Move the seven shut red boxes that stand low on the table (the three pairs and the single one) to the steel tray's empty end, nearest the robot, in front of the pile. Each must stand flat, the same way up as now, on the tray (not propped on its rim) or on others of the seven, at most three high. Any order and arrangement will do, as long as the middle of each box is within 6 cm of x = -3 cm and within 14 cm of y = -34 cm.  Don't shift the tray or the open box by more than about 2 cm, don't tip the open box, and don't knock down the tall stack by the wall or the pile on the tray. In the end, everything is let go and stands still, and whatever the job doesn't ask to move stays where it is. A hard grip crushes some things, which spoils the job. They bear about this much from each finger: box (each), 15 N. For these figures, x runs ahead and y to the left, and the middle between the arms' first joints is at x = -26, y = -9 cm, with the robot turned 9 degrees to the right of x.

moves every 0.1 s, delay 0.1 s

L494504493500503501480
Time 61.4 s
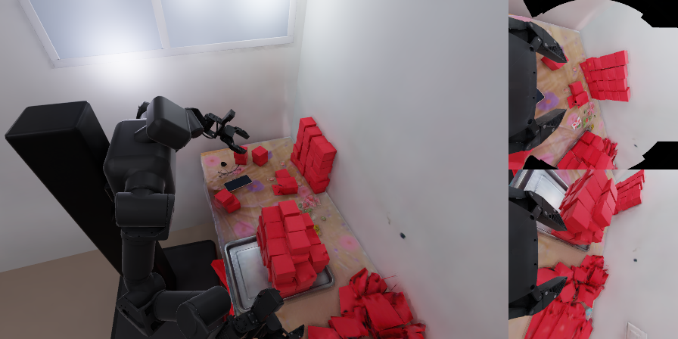C545 R530716317569559543554498416108e415707326 L496712506584555493490503401108e376705479

L488507486500506501480
L477514474500510502484
L469519466500513503493
L462524459500516504500e447466493
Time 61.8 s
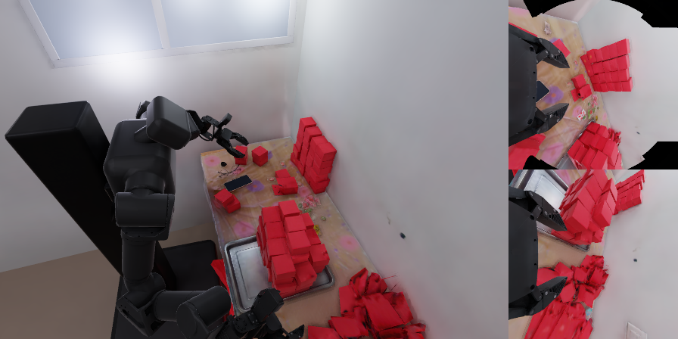C545 R530716317569559543554498416108e415707326 L489716496581556482476503403088e366700476

L458526456500518504500e446458498
L455529457501518506500
L455530455500518506500
L458527455500518505500
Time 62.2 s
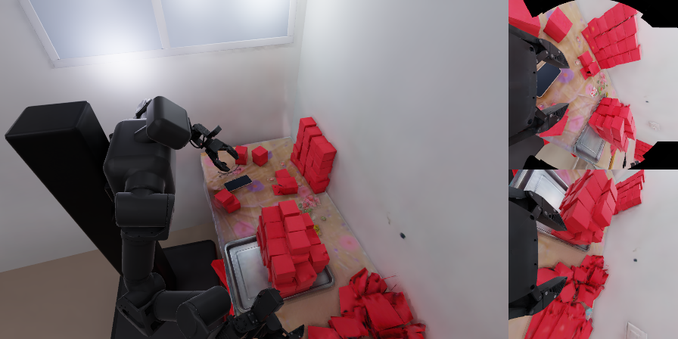C545 R530716317569559543554498416108e415707326 L472726477571559462451503413088e348685475

L460526457500517505500e475458517
L467521464500514504500e482464522
L470519470501512504500
L479513479501508502500
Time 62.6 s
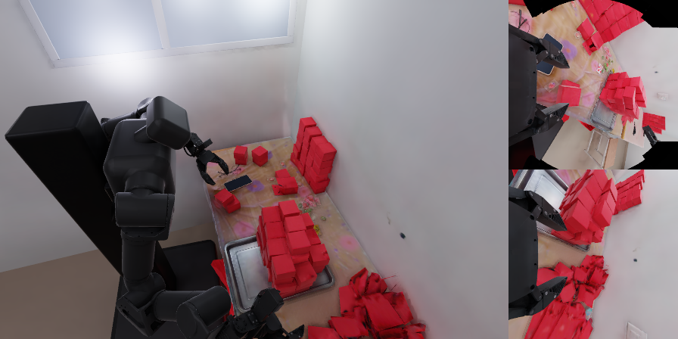C545 R530716317569559543554498416108e415707326 L459734463558563449433501425088e341672479

L486508485500505502500
L493505493
L498501497
hold
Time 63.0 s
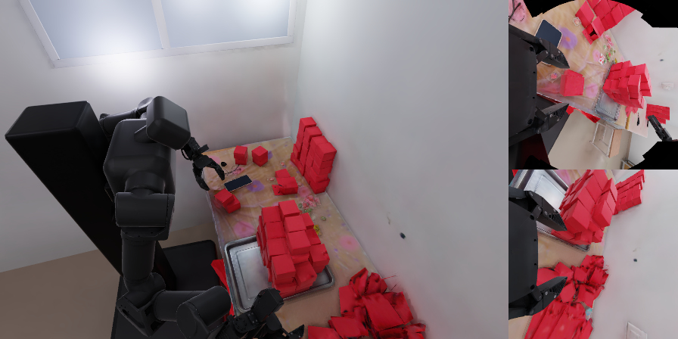C545 R530716317569559543554498416108e415707326 L455736459555564447430500428088e340670481

hold
L504506496500501500500
L508512492500502500500
L514518488
L518522485500502499500
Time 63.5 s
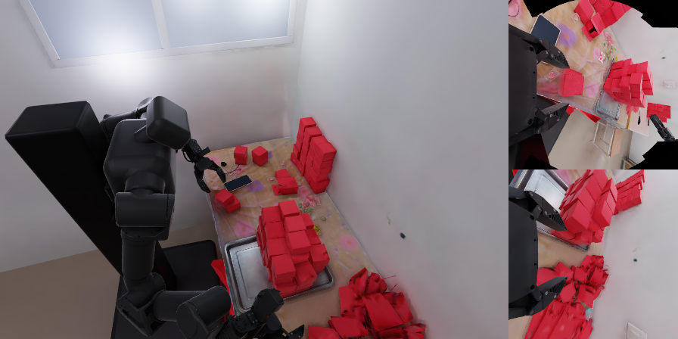C545 R530716317569559543554498416108e415707326 L458741457554565446429500429088e342673483

L516519484
L514516487
L510512490
L508509493
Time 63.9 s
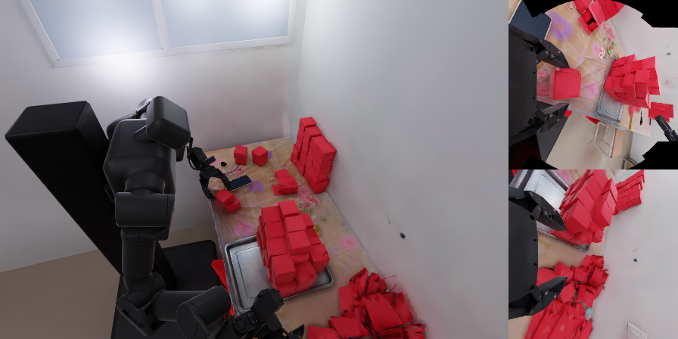C545 R530716317569559543554498416108e415707326 L464748451554564445428500431088e347680485

L504505497
L502502500
hold
hold
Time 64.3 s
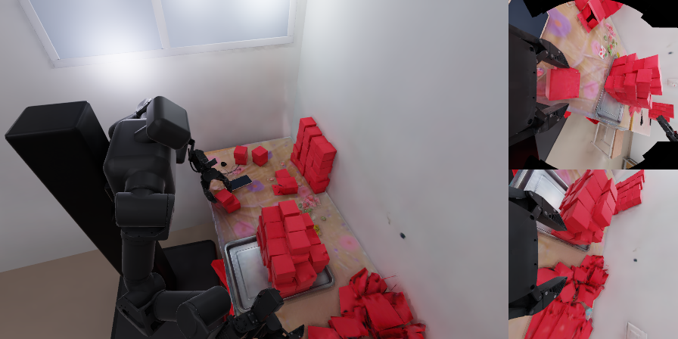C545 R530716317569559543554498416108e415707326 L464749450553564445428500431088e348682485

hold
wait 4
L500499500500500500472
L500499500500500500472
L500500500500500500479
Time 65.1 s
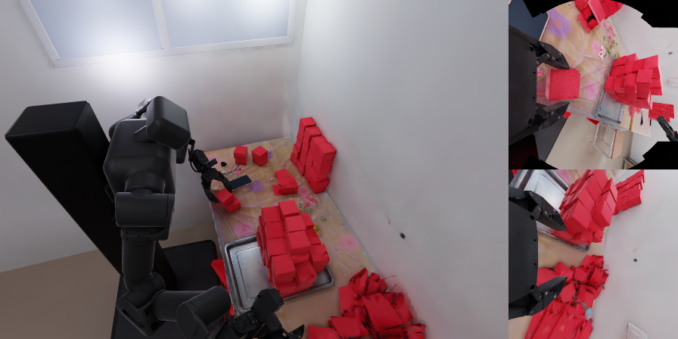C545 R530716317569559543554498416108e415707326 L464749450554564445428501431067e348682485

L500500500500500500493
hold
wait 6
L501489497500500500495
L503478493500501500507
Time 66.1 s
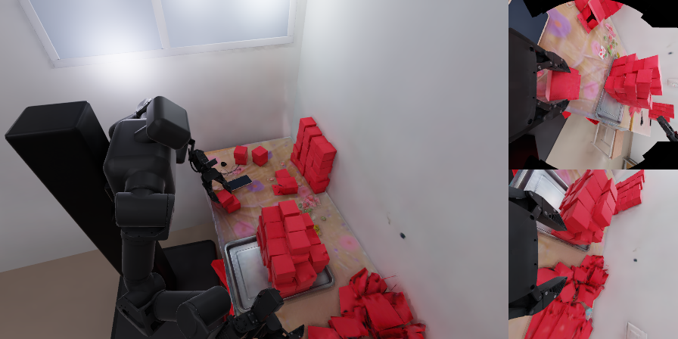C545 R530716317569559543554498416108e415707326 L465748450554564445428501430063e349683486

L507478478499507500500
L511484466500511500500
L518494449500517499500
L522502437499521499500
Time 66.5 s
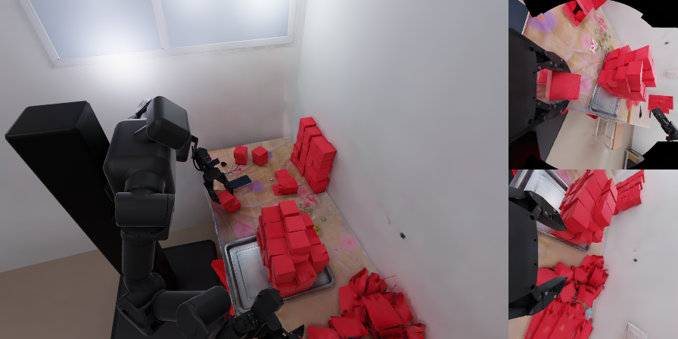C545 R530716317569559543554498416108e415707326 L468742437544565438419500442063e359689489

L524507433499520499500
L524507431499517499500
L523506429499513500500
L522505429499510500500
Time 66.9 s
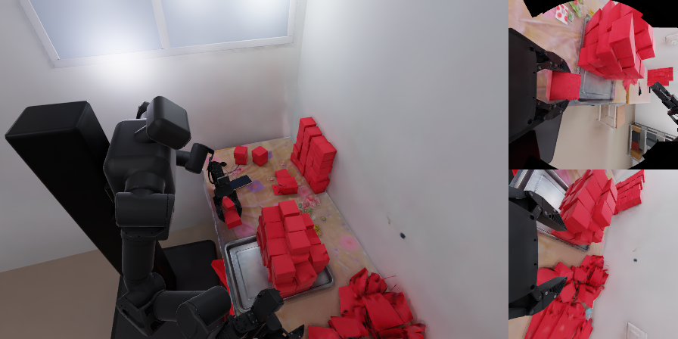C545 R530716317569559543554498416108e415707326 L477746410529565429407500462063e382704488

L521504429499507499500
L521505430500505500500
L520505430500503500500
L521504430
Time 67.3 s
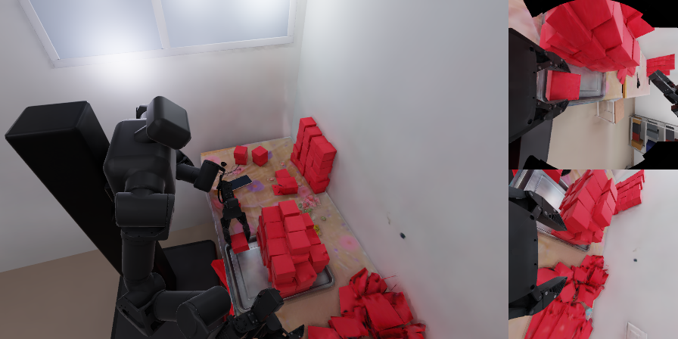C545 R530716317569559543554498416108e415707326 L486748381525564427405501468063e402711473

L518505433499503500500e543501462
L518505436e545497467
L518508448
L513509453
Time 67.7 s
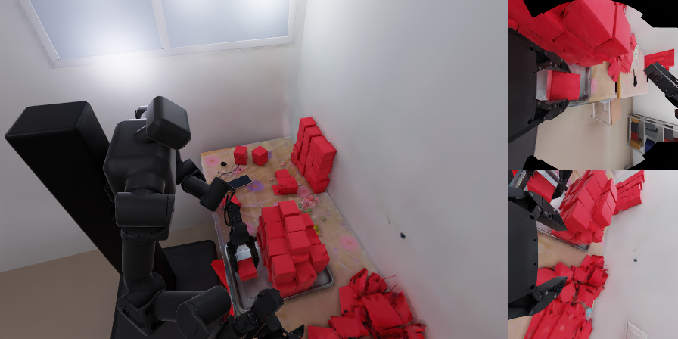C545 R530716317569559543554498416108e415707326 L493750355523563426405500470063e419711460

L510517470502502500500
L510522484503502499500e540487507
L506519492
L503515497
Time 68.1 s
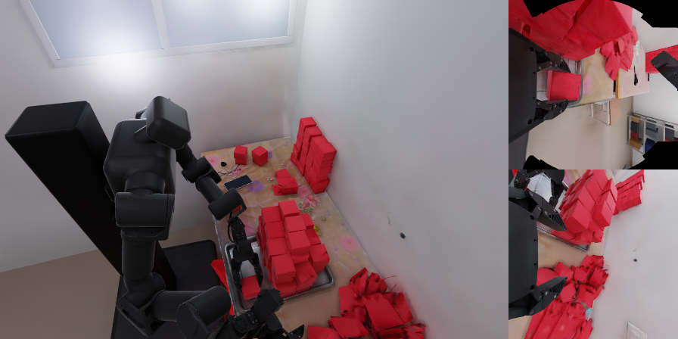C545 R530716317569559543554498416108e415707326 L496758346522564426404500471063e433708459

L501508498
L500503500
hold
hold
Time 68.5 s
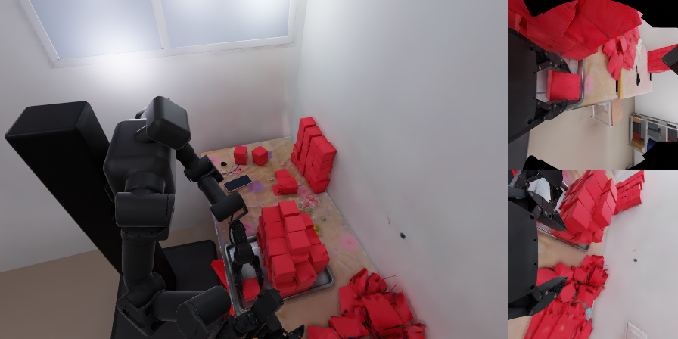C545 R530716317569559543554498416108e415707326 L496760345522564427404500471063e435707459

hold
L500500500500500500515
L500500500500500500515
L497493507500500500511
L495486514
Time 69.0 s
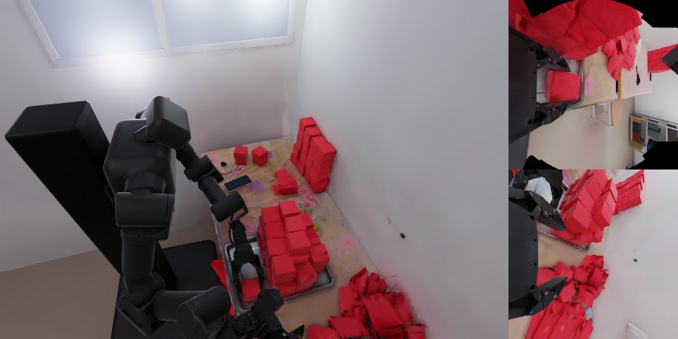C545 R530716317569559543554498416108e415707326 L496759346522564427404500472076e435707462

L492477528e500499533
L487470538e497498542
L487474553
L483479557499499499500
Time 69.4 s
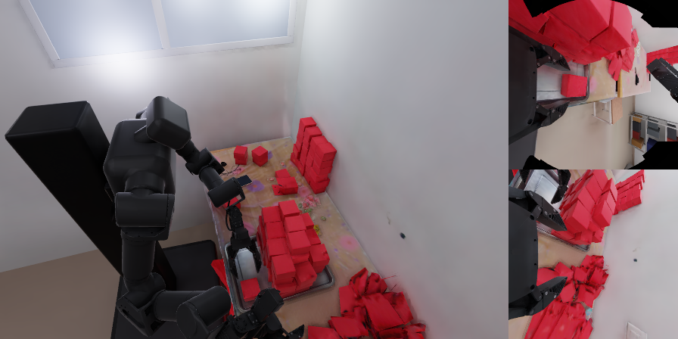C545 R530716317569559543554498416108e415707326 L491748362522564426404500472077e432706477

L480488563
L479489562500498500500
L480489563
L479489562500498501500
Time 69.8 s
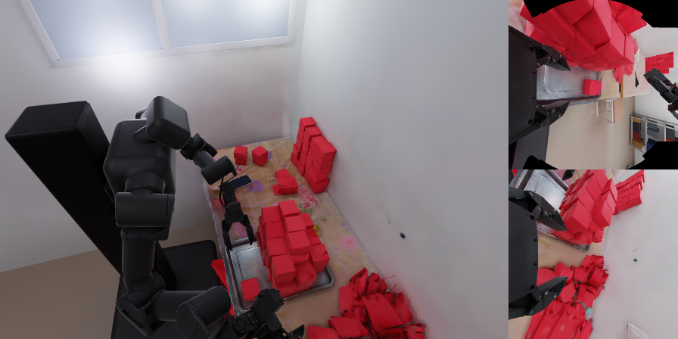C545 R530716317569559543554498416108e415707326 L484744388524564427405501469077e420701499

L485491564501494501500e453477542
L488491564501490500500e448474537
L496491565500483501500
L505491567501477501500
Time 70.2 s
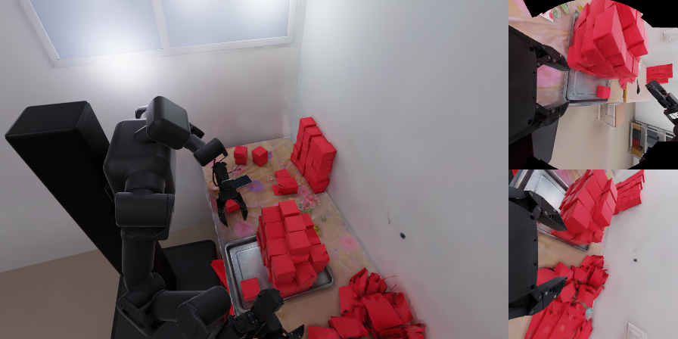C545 R530716317569559543554498416108e415707326 L481740419537565434413500451077e399690515

L512491564501473500500
L514492561500471500500
L514494559500470501500
L514495558500469501500e460512471
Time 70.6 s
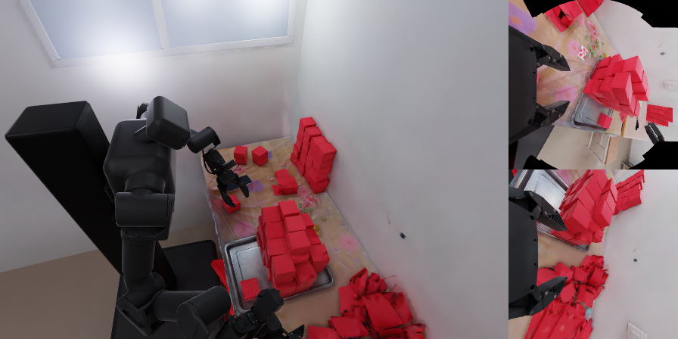C545 R530716317569559543554498416108e415707326 L487736441559566453437501422077e384686515

L512496560500469501500e463517462
L510497563499469501500
L508498567500470501500
L506498568500470501500
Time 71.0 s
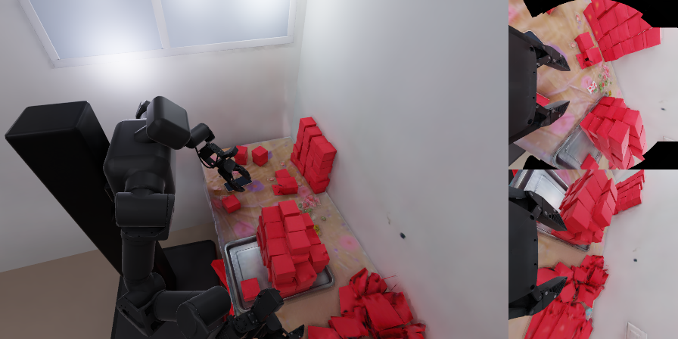C545 R530716317569559543554498416108e415707326 L493735467573566483477500403077e372692502

L505498569500471501500
L504500570500471501500
L506498571500471500500
L506497569499471500500
